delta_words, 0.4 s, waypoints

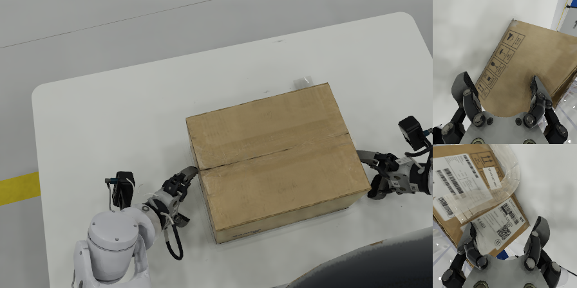R 301 890 277, -72 63 28, 53 77 -36, 108. L -58 889 233, 46 67 59, 26 -73 63, 107. Camera 970, 0 94 35, 100 0 0

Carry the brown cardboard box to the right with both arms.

R left 18 up 3 near 7 ccw 2 tipleft 2 open 1 L right 25 up 6 near 2 tipaway 1 cw 2 tipright 3 open 1
